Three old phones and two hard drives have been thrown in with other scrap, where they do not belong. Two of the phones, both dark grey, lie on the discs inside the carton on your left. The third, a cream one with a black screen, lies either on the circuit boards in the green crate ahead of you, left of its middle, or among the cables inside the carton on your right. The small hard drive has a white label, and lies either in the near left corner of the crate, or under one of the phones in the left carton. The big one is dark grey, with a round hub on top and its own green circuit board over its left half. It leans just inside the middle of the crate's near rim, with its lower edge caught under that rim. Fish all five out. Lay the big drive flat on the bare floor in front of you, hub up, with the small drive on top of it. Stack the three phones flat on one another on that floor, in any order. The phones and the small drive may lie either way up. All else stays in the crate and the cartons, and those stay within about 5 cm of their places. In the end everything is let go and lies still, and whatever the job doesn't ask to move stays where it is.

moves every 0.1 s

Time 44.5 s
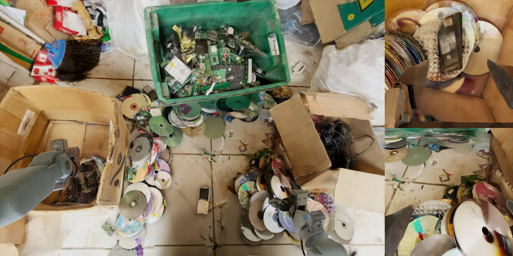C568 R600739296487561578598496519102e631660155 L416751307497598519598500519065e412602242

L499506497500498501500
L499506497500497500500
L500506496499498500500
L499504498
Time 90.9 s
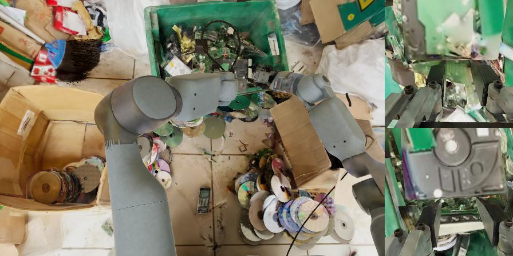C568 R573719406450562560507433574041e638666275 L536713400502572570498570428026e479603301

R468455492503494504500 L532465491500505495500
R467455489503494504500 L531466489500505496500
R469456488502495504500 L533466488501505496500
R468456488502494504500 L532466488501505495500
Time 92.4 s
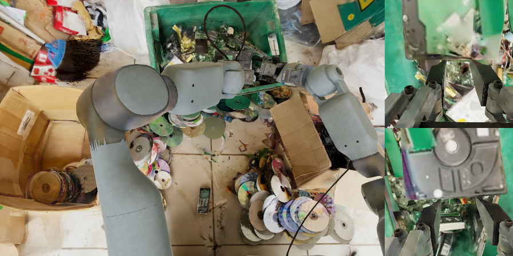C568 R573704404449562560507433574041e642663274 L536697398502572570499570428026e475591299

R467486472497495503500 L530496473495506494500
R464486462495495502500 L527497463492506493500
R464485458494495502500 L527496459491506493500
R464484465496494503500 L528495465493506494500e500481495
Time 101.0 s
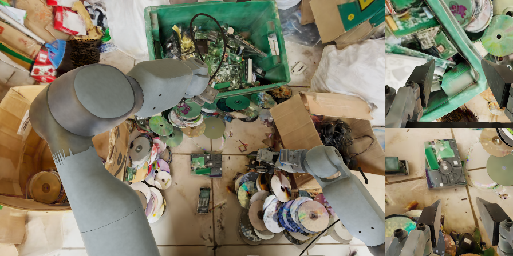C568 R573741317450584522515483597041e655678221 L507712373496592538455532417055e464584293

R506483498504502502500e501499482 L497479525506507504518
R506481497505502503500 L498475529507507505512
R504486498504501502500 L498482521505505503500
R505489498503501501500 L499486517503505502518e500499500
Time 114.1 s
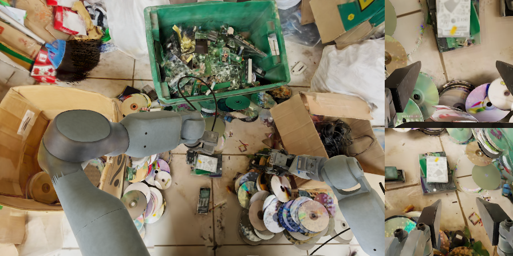C568 R577729315445577532521475595041e656677209 L523749325515599502477506403082e450619289

hold
hold
hold
hold
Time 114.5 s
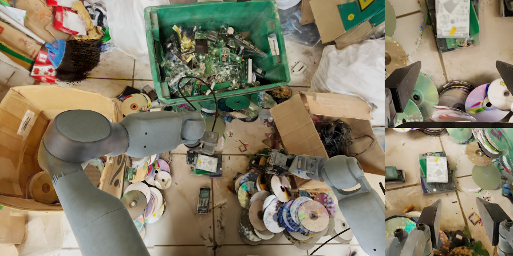C568 R577729315445577532521475595041e656677209 L523749325515599502477506403082e450619289

hold
hold
hold
hold
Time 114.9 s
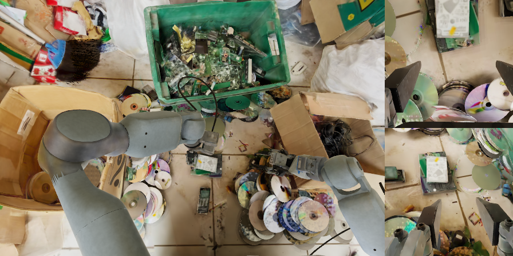C568 R577729315445577532521475595041e656677209 L523749325515599502477506403082e450619289

hold
hold
hold
hold
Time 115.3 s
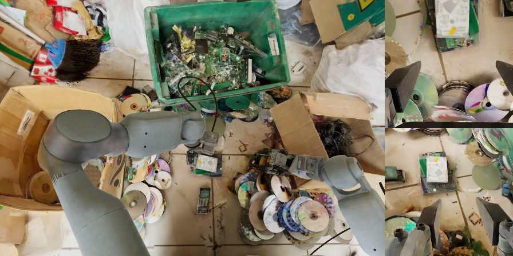C568 R577729315445577532521475595041e656677209 L523749325515599502477506403082e450619289

done
